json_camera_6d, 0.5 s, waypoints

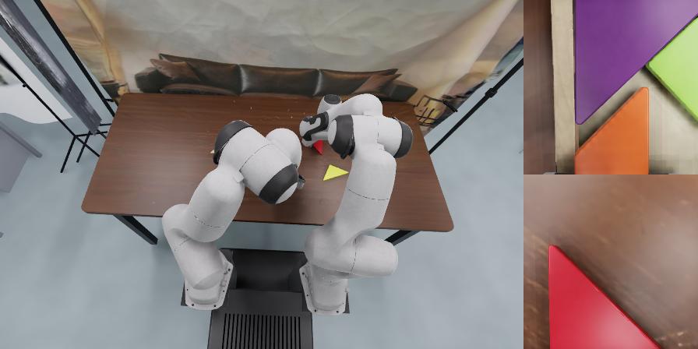R 278 -168 1356, -2 48 88, 83 -49 28, 78. L 90 23 1241, 3 39 92, -86 -46 23, 35. Camera 1125, 2 -48 -88
{"right": {"position": [0.278, -0.168, 1.356], "rotation": [-0.562, -0.732, 0.384, 0.827, -0.487, 0.282], "gripper": 0.078}, "left": {"position": [0.090, 0.023, 1.241], "rotation": [-0.509, 0.798, -0.323, -0.860, -0.457, 0.226], "gripper": 0.035}}

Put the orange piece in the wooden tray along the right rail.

{"right": {"position": [0.278, -0.165, 1.360], "rotation": [-0.563, -0.733, 0.382, 0.826, -0.486, 0.284], "gripper": 0.078}, "left": {"position": [0.087, 0.029, 1.238], "rotation": [-0.510, 0.797, -0.323, -0.860, -0.459, 0.223], "gripper": 0.032}}
